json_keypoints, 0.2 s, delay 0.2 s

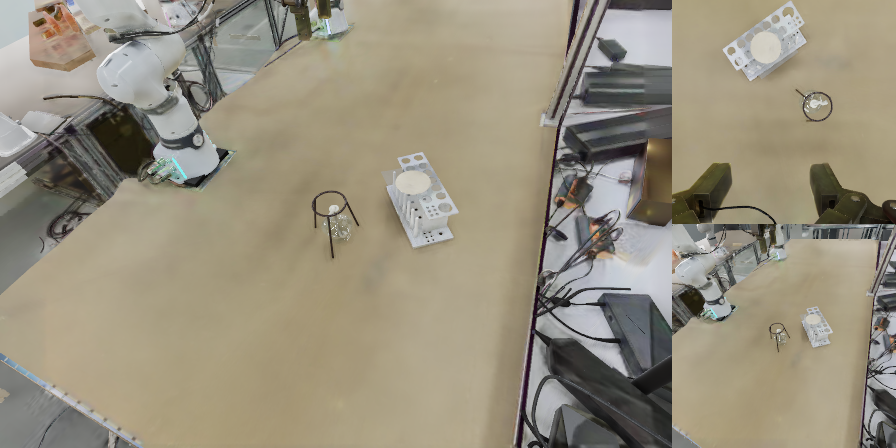R 517 -12 462, -2 0 -100, 6 -100 0, 63. Camera 858 -601 713, -35 56 -75, 90 41 -12
{"arm": {"points": [519.3, -11.9, 582.0, 514.7, 29.4, 461.9, 519.4, -53.8, 462.1]}}

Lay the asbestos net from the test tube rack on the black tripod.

{"arm": {"points": [513.9, 6.6, 549.8, 515.5, 35.8, 426.2, 525.6, -46.5, 435.0]}}
